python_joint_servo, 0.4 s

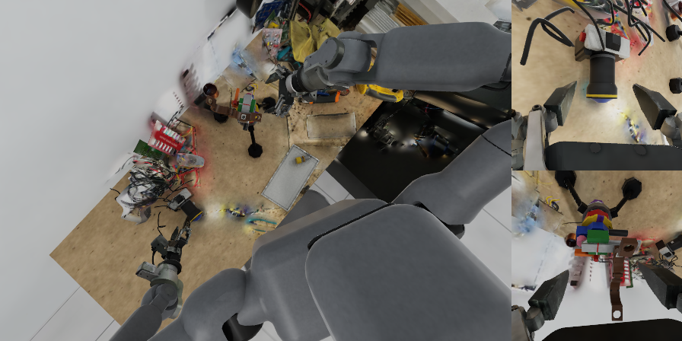R joints -95 -51 60 117 -76 25 14, 447 -56 327, 27 46 -84, -91 42 -7, 88. L joints 41 22 69 -126 -111 -26 14, 203 372 98, 63 -25 -73, 26 -82 51, 72. Camera 172 95 1094, 11 -5 -99, -39 -92 0
right.servo_j([-1.656, -0.895, 1.046, 2.043, -1.320, 0.433, 0.243])
right.gripper.move(0.088)
left.servo_j([0.709, 0.377, 1.208, -2.195, -1.942, -0.461, 0.237])
left.gripper.move(0.072)

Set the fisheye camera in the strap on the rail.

left.servo_j([0.704, 0.358, 1.193, -2.175, -1.949, -0.442, 0.225])
left.gripper.move(0.073)
